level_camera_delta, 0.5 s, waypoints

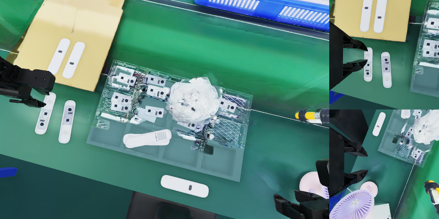R 323 558 -78, -2 98 17, 99 0 13, 49. L -406 647 223, 0 100 -1, -13 -1 -99, 30. Camera 692, 1 96 27, 100 -1 0

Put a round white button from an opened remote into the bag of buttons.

R500500500500500500501 L502526501500500500499
